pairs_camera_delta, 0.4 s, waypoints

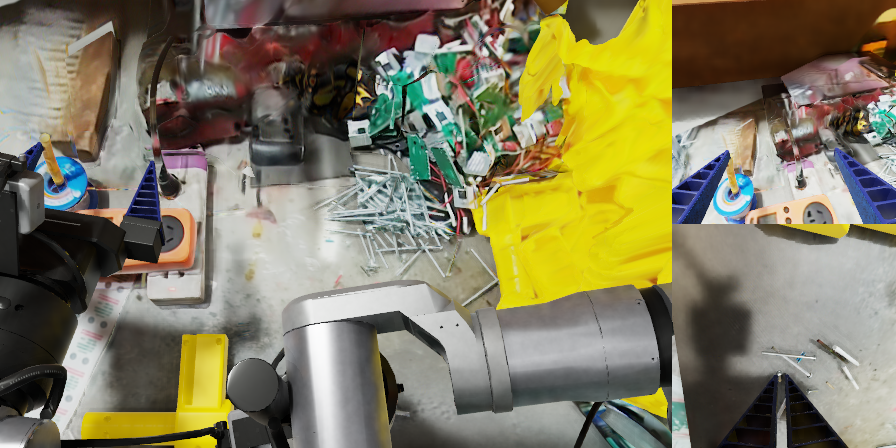R 16 200 802, -1 35 94, -20 -92 34, 10. L -219 -57 709, 16 -80 58, 99 16 -4, 103. Camera 835, 0 -35 -94

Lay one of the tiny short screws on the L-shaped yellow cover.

R: position x=+0 y=-1 z=-4 rotation rx=-0.1 ry=+0.1 rz=-0.1 grip=-10
